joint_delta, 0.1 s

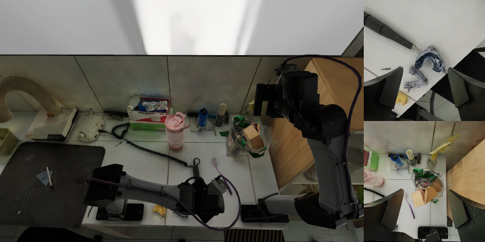R joints 21 76 116 -76 17 11, 276 -254 424, 83 -1 -55, 0 -100 1, 87. L joints -92 94 63 -36 -22 -36, 28 -37 85, 35 -38 -86, -78 -62 -5, 86. Camera -159 34 956, 57 1 -82, 1 -100 -1

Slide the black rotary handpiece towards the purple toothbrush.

L583520630325504343501
